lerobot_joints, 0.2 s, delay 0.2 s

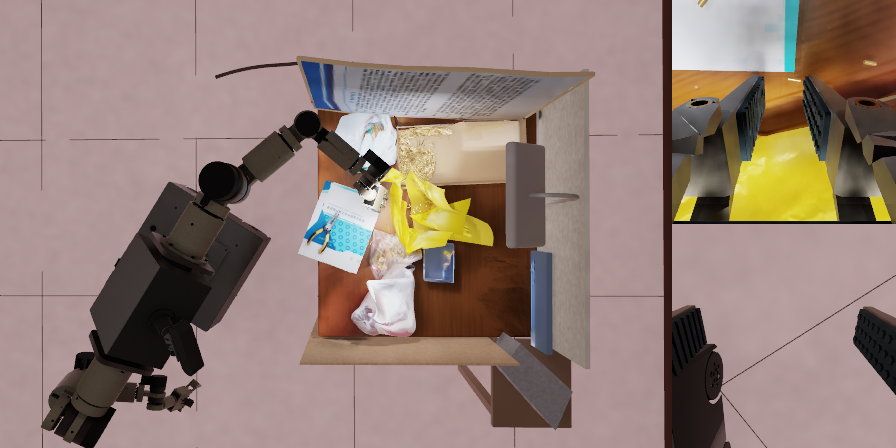R joints 117 -89 69 84 -11 -60 -153, 364 -437 -262, 23 -3 -97, -2 -100 3, 76. L joints -46 19 17 -79 92 -64 -22, 610 641 39, 27 6 -96, -21 98 0, 23. Base. Head 47 62. Camera 562 514 1989, -3 -1 -100, 85 53 -3
{"right_j1.pos": 117.2, "right_j2.pos": -88.5, "right_j3.pos": 68.5, "right_j4.pos": 83.8, "right_j5.pos": -11.2, "right_j6.pos": -60.1, "right_j7.pos": -153.3, "right_grip.pos": 100, "left_j1.pos": -46.2, "left_j2.pos": 19.4, "left_j3.pos": 17.2, "left_j4.pos": -79.2, "left_j5.pos": 92.2, "left_j6.pos": -64.2, "left_j7.pos": -22.2, "left_grip.pos": 31, "forward.pos": 0.0, "left.pos": 0.0, "turn_left.pos": 0.0, "pan.pos": 47.0, "tilt.pos": 61.9}

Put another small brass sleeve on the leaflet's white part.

{"right_j1.pos": 117.2, "right_j2.pos": -88.5, "right_j3.pos": 68.5, "right_j4.pos": 83.8, "right_j5.pos": -11.2, "right_j6.pos": -60.1, "right_j7.pos": -153.3, "right_grip.pos": 100, "left_j1.pos": -44.8, "left_j2.pos": 20.0, "left_j3.pos": 18.2, "left_j4.pos": -72.4, "left_j5.pos": 85.9, "left_j6.pos": -61.5, "left_j7.pos": -6.3, "left_grip.pos": 33, "forward.pos": 0.0, "left.pos": 0.0, "turn_left.pos": 0.0, "pan.pos": 46.9, "tilt.pos": 61.9}
